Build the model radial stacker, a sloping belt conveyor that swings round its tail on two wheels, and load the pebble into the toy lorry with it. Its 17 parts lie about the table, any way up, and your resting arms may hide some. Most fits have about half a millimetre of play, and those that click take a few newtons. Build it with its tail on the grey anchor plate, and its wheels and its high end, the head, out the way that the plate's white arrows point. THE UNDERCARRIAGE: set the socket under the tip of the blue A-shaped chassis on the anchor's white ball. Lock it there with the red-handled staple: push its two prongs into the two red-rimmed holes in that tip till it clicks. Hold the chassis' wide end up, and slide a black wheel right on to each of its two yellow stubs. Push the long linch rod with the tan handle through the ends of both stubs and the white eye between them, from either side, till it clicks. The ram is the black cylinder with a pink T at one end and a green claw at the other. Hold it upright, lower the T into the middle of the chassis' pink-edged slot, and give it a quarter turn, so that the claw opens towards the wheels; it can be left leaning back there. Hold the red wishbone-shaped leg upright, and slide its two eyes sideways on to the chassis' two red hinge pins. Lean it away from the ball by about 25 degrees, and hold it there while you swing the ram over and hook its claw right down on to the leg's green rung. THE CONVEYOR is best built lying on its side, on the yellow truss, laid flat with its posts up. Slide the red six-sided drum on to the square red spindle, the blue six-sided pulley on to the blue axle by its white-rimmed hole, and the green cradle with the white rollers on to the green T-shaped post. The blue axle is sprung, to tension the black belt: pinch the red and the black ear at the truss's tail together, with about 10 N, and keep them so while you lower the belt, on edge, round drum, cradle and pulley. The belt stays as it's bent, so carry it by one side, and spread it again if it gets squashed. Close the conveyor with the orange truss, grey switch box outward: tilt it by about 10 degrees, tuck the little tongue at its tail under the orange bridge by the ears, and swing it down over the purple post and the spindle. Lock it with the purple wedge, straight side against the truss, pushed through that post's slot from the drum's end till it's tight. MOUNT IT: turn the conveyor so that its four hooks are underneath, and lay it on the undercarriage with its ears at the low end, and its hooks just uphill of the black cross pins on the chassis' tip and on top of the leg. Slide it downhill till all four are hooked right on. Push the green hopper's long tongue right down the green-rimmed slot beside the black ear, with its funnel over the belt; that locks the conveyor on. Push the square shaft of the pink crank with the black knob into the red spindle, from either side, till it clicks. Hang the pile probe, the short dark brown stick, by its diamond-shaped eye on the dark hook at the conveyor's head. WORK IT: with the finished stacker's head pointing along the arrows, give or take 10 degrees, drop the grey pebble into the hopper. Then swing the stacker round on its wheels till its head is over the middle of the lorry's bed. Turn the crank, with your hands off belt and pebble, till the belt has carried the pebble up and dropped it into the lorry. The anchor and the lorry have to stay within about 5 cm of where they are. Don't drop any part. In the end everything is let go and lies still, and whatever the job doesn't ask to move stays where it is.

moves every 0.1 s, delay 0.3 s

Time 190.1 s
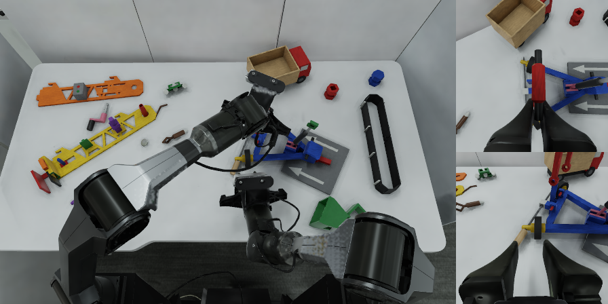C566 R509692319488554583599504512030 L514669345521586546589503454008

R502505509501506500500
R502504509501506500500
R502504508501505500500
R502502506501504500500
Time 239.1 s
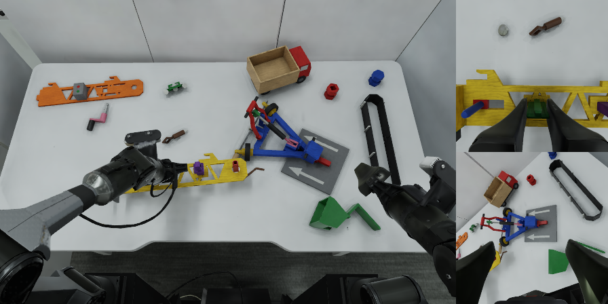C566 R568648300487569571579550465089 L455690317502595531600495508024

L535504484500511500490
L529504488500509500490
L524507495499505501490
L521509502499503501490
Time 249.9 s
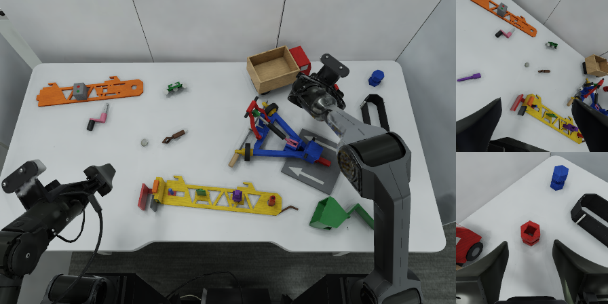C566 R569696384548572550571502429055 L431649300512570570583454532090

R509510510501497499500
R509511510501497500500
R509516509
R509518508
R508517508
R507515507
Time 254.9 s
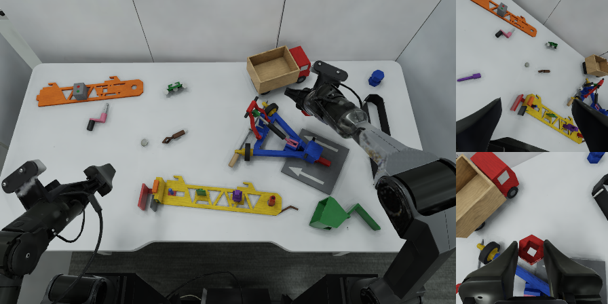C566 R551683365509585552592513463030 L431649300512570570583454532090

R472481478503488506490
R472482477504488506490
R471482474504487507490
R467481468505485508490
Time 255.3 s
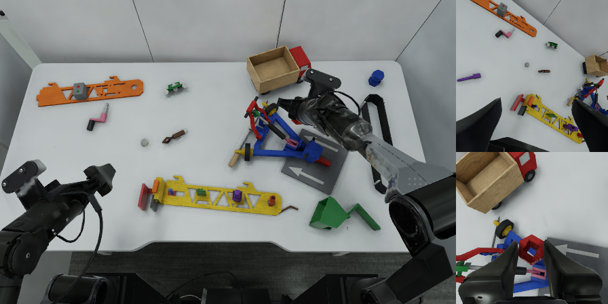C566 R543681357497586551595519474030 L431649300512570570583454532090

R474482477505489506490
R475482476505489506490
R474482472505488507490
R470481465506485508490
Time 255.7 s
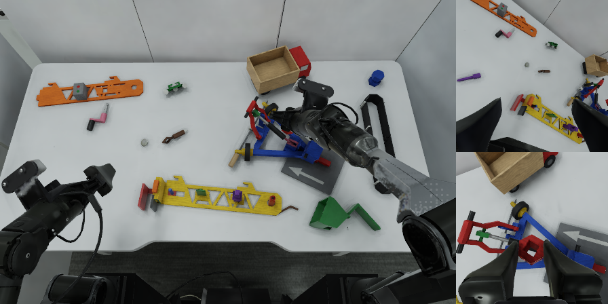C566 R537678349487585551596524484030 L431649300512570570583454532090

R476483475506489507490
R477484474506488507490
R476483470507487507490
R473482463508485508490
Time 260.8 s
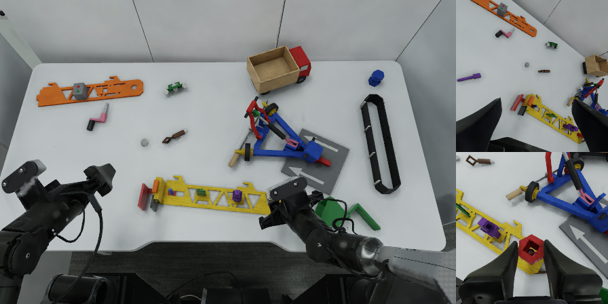C566 R525690306469572562590500544030 L431649300512570570583454532090

hold
R499499501500500501490
R500501501
R500502501
R500504500
R501507500
R502509500
R503511500
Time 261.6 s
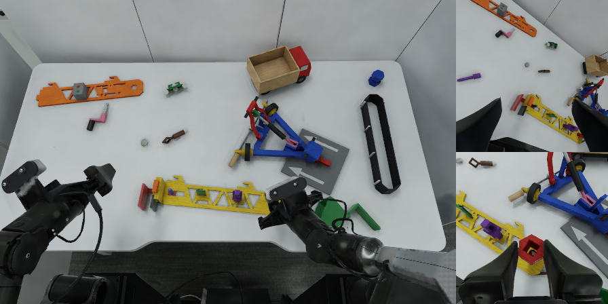C566 R524689306468571563590502545030 L431649300512570570583454532090

R504510499
R504508499
R504507499
R504507499
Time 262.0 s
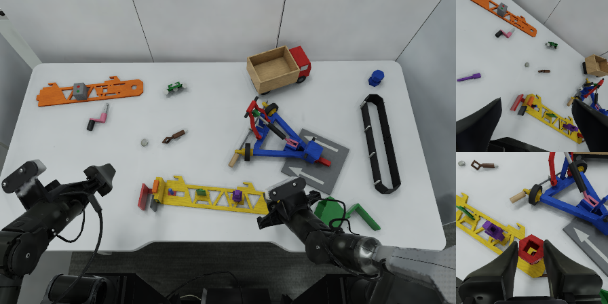C566 R524690306466570563589503545030 L431649300512570570583454532090

R504507499
R504506499
R503506499
R503505499
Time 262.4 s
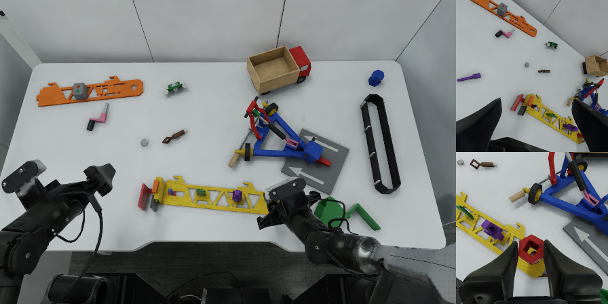C566 R524690306467570563589503545030 L431649300512570570583454532090

R503505498
R503505498
R503505498
R503504498
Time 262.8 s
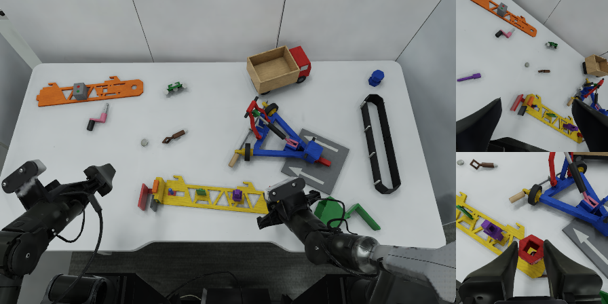C566 R524690306467570564589502545030 L431649300512570570583454532090

R503504498
R503504498
R502504498
R502504498
R502504498
R502503498
R502503498
R502503498
R502503498
R502502499
R501502499
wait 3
R500496499
R500490499
R501492498
R499493499
R495490501501500503490
R493485505504500504490
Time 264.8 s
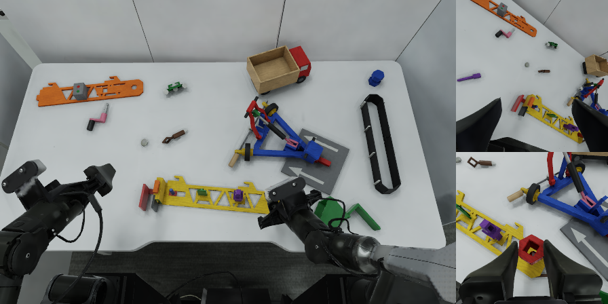C566 R525691306469571563589499545030 L431649300512570570583454532090

R492484506505500505490
R492484506505500505490
R493485506504500504490
R494488505504499503490
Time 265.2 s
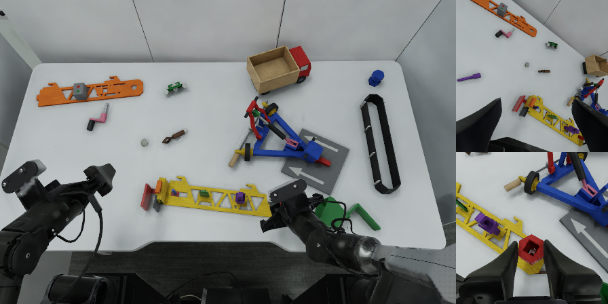C566 R527693304471575560590500544030 L431649300512570570583454532090

R494491504503499502490
R495494504
R497496503
R498498501
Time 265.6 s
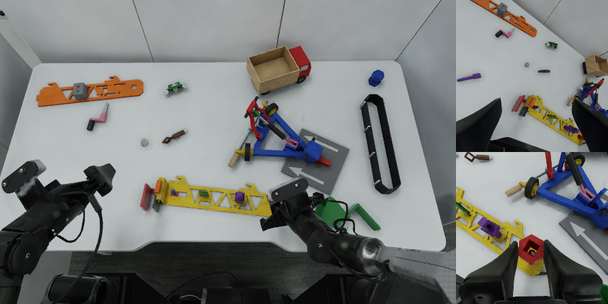C566 R526690305469573561590501544030 L431649300512570570583454532090

hold
hold
hold
hold
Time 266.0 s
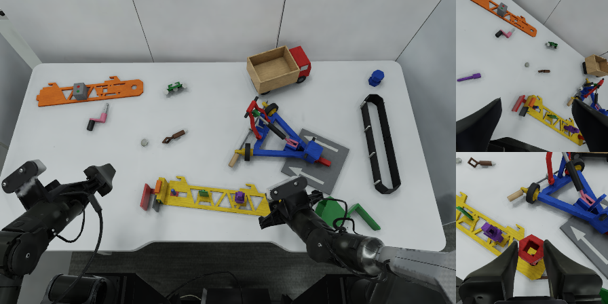C566 R525689306468571563590501544030 L431649300512570570583454532090

R503501497501500500490
R504500495501499501490
R505500496
R506502495
R505503495500499499490
R505504496
R504504497
R504504497
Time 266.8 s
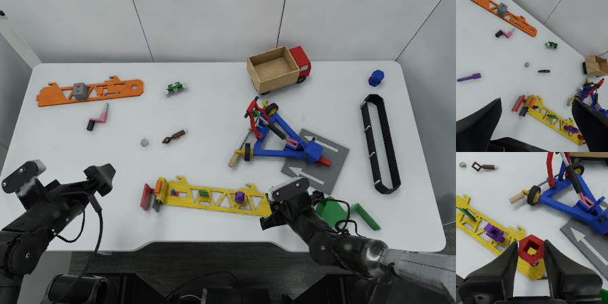C566 R525688305466570563589502545030 L431649300512570570583454532090

R504503498
R504504497
R503503498
R502502499
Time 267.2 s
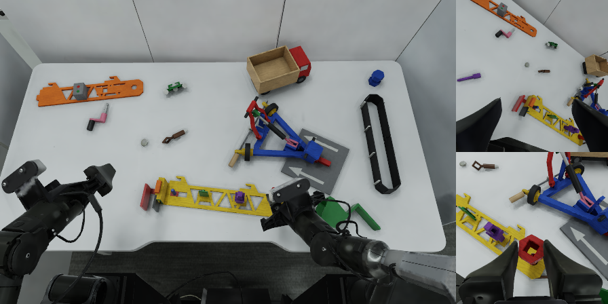C566 R526688305466570563589502546030 L431649300512570570583454532090

R500501499
R500500500
hold
hold
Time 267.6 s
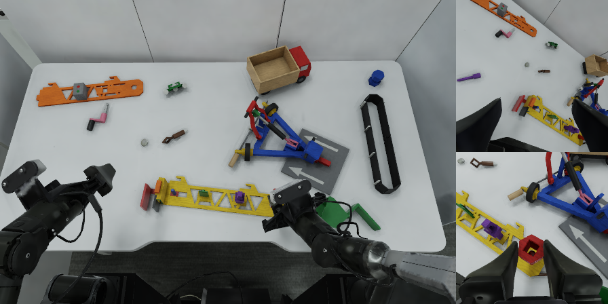C566 R526689304467570563589501546030 L431649300512570570583454532090

R500500500500502500490
R500502500
R501505500
R501507500
R500509499
R500509499
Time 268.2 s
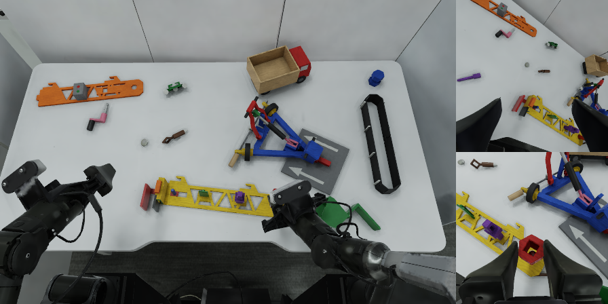C566 R526689304467569564589502545030 L431649300512570570583454532090

R500509500
R500508500
R500506500
R501505499
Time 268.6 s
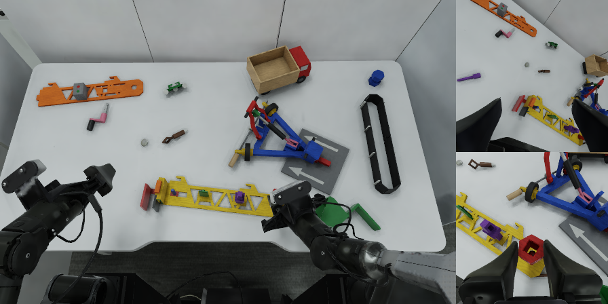C566 R526690305467569564590502544030 L431649300512570570583454532090

R501506498
R501506499
R501505499
R501505498
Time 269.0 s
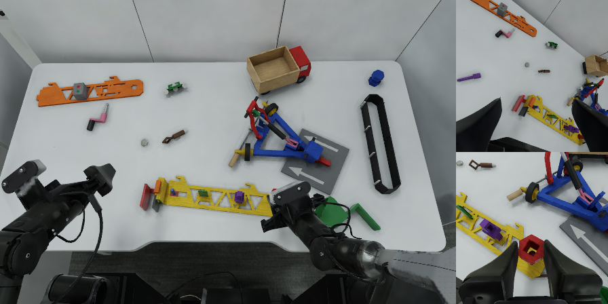C566 R526690305467569565590502544030 L431649300512570570583454532090

R501505498
R501505498
R501504498
R501504498
R501504498
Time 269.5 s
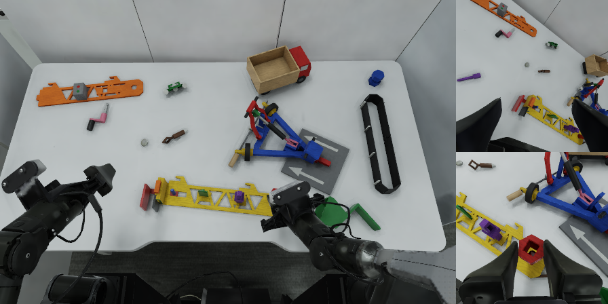C566 R526690305467568565590501544030 L431649300512570570583454532090

R501504497
R501504497
R501504498
R501503498
R500503498
R500502497
R500502498
R500502498
R501502499
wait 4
R500495499
R500490499
R500492498
R498487503
R496483508505501504490
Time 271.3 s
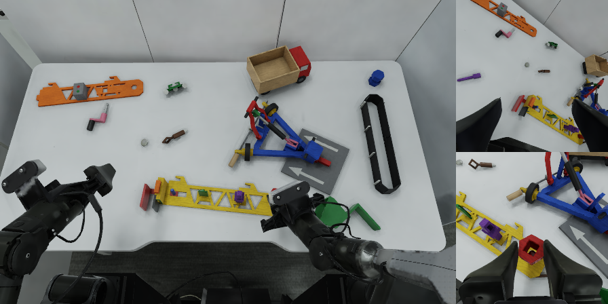C566 R526691304468570564589501545030 L431649300512570570583454532090

R495483509506501504490
R495482510506501504490
R495482510506501504490
R496484509505501504490
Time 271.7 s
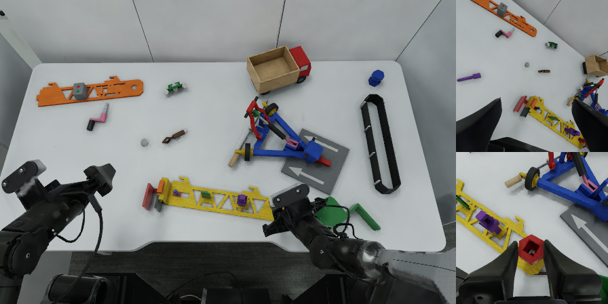C566 R528693302470574560589500545030 L431649300512570570583454532090

R497488508504501503490
R498493505503501502490
R499497503
hold
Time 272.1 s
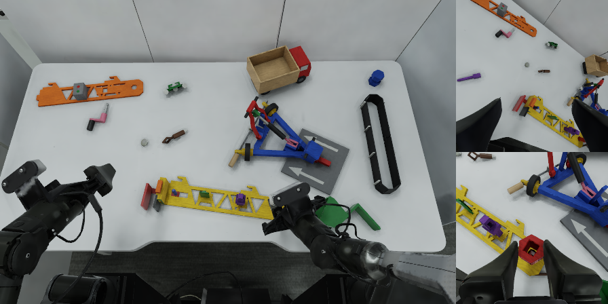C566 R526690303467572562589502545030 L431649300512570570583454532090

hold
hold
hold
hold
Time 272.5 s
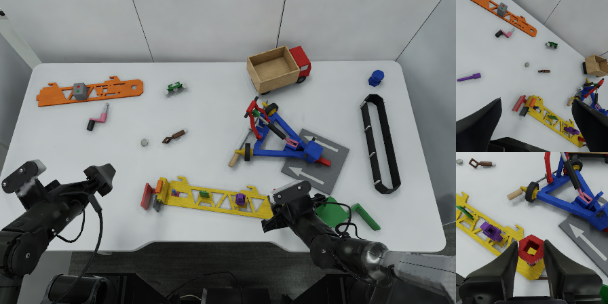C566 R526689304467570564590502544030 L431649300512570570583454532090

hold
R502501497500501500490
R503500495500503500490
R504500495500503500490
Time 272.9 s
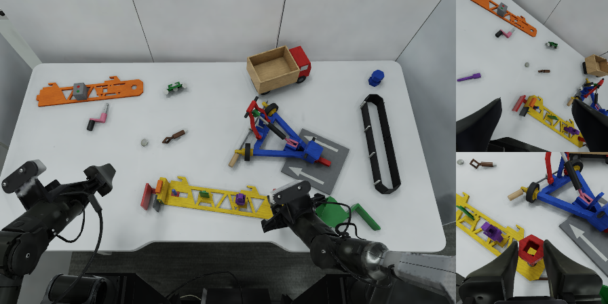C566 R526689304467570564590502544030 L431649300512570570583454532090

R505501495499504500490
R505502497
R504502498
R504502498
R504502498
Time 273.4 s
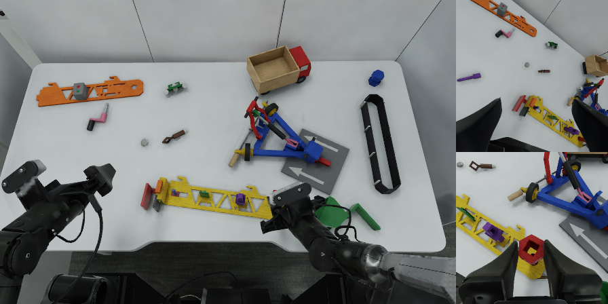C566 R526688303468569565591503542030 L431649300512570570583454532090

R504502498
R503502498
R502501499
hold
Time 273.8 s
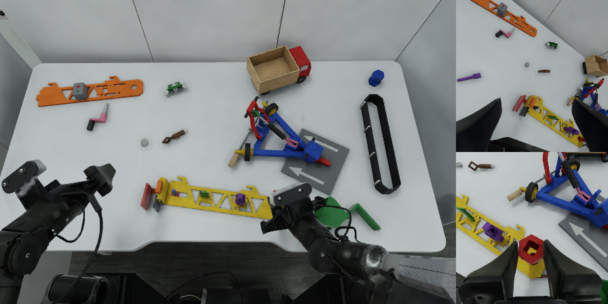C566 R526689303469569565591503541030 L431649300512570570583454532090

hold
hold
R501500499
hold
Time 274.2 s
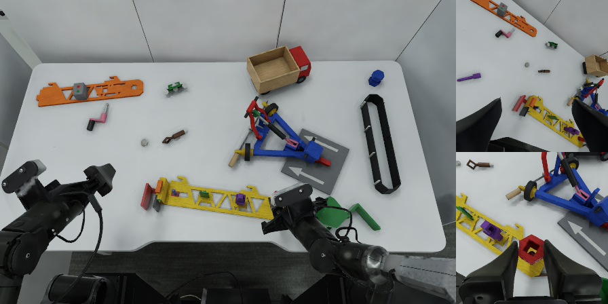C566 R527689303469570565591502541030 L431649300512570570583454532090

R501502499
R500504499
R499505500
R498505500
R498505499
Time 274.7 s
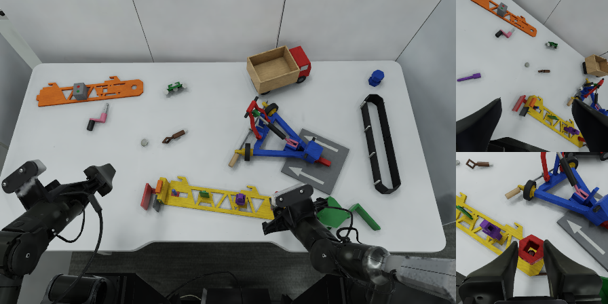C566 R527689303469570565591502541030 L431649300512570570583454532090

R500506499
R500505500
R501504501
R500504502
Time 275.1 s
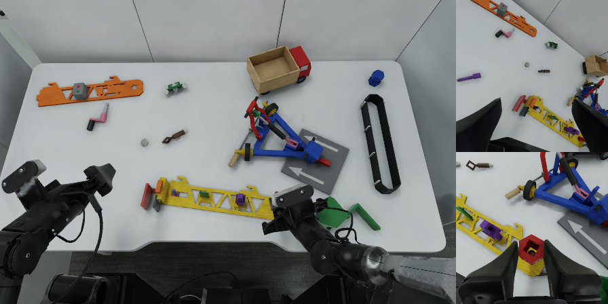C566 R527689303469569565592503540030 L431649300512570570583454532090

R499504502
R499504501
R498504500
R498504499
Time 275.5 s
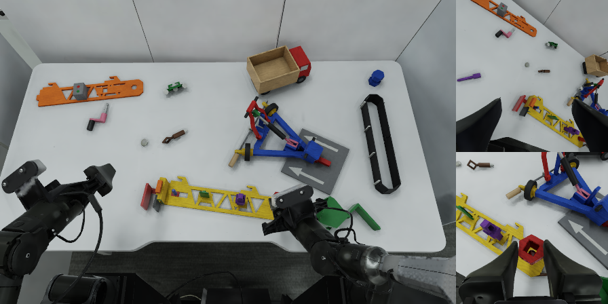C566 R527690303468569565591503541030 L431649300512570570583454532090

R498503499
R499503499
R500503498
R501503499
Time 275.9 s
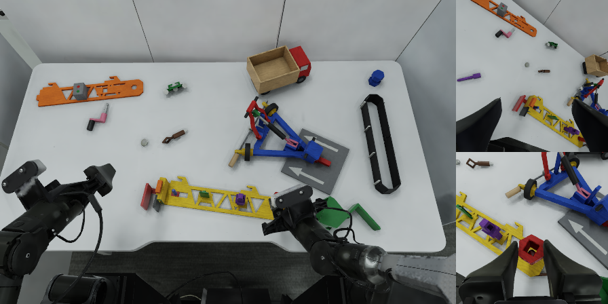C566 R527690303469569565591503541030 L431649300512570570583454532090

R503504499
R503504500
R503503501
R502502502
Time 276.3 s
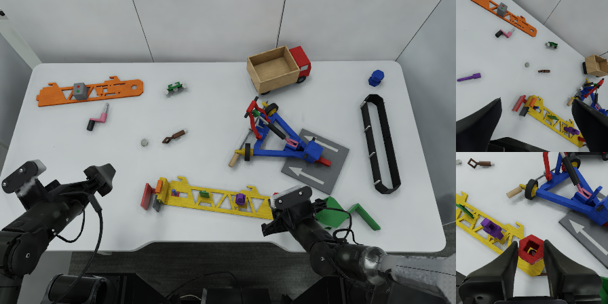C566 R527690302468569565591502542030 L431649300512570570583454532090

R501502503
R500502503
R499503503
R497503502
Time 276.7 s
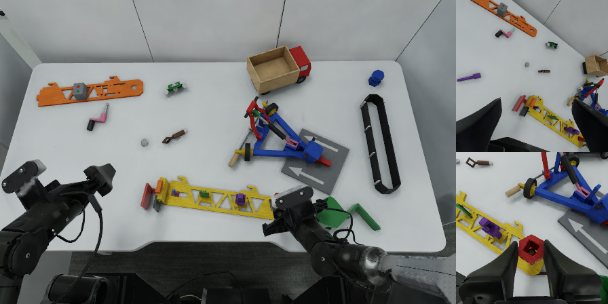C566 R527690302469569565591502541030 L431649300512570570583454532090

R496503501
R495503500
R495503499
R495503498
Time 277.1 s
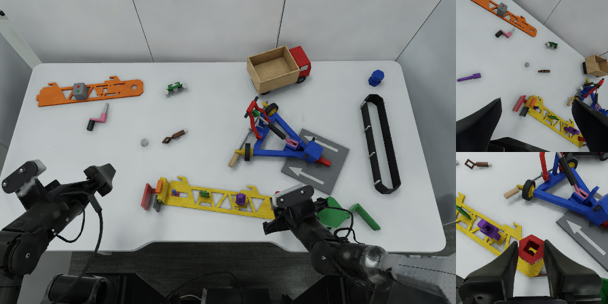C566 R528690303469569566591502541030 L431649300512570570583454532090

R495503498
R496503498
R497502498
R498502499
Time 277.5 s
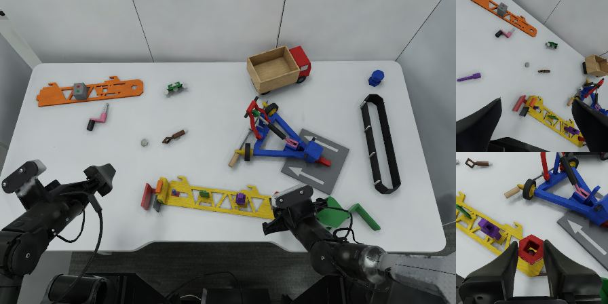C566 R527690303469569565591502541030 L431649300512570570583454532090

R499502498
R499502499
R501503499
R502503499
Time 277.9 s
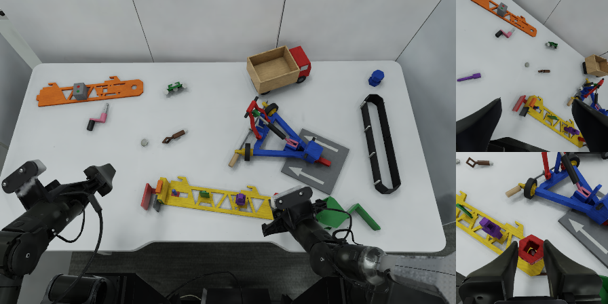C566 R527691302469569565591502541030 L431649300512570570583454532090

R503503500
R503503500
R502502501
R501502501
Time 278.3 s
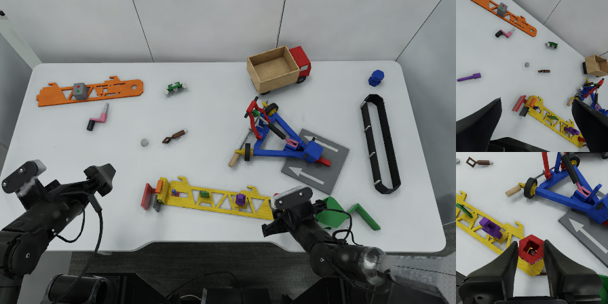C566 R527691302469569565591502541030 L431649300512570570583454532090

R500503501
R499504501
R498504501
R499504501
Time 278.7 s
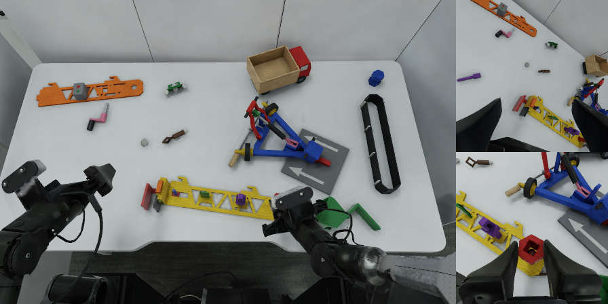C566 R527691302469569565591502541030 L431649300512570570583454532090

R499504501
R499503501
R499503501
R499503501
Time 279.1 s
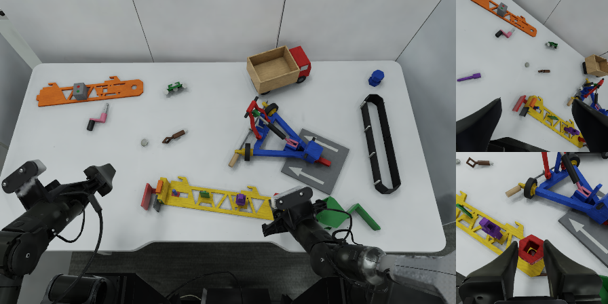C566 R527691302469569565591503541030 L431649300512570570583454532090

R499502501
hold
hold
hold
